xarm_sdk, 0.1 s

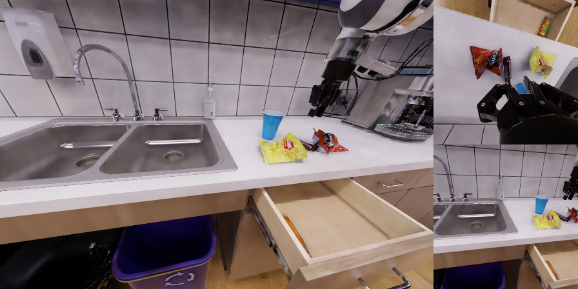R 647 -67 331, 5 10 -99, -20 98 8, 42. Camera 250 410 441, 86 -23 -46, -24 -97 5
arm.set_servo_cartesian([646.7, -67.4, 331.3, 175.2, 4.1, -168.7])
arm.set_gripper_position(408)

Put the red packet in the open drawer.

arm.set_servo_cartesian([696.8, -113.0, 294.6, 179.2, 0.1, -165.7])
arm.set_gripper_position(397)
